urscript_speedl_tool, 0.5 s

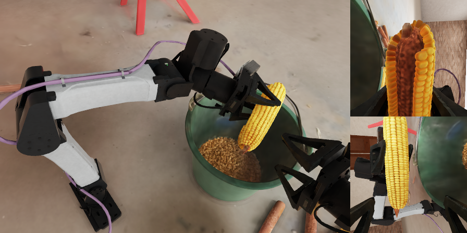R 208 374 201, -50 23 84, 18 97 -16, 89. L 202 371 315, 91 22 -35, 19 -98 -12, 48. Camera 725, 0 79 62, 100 -1 0

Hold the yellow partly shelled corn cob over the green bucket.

speedl(in_tool([0.001, -0.001, 0.000, 0.01, 0.00, 0.00]), a=5) # right
rq_move(0) # right
speedl(in_tool([0.000, 0.000, 0.000, 0.00, 0.00, 0.00]), a=5) # left
rq_move(241) # left
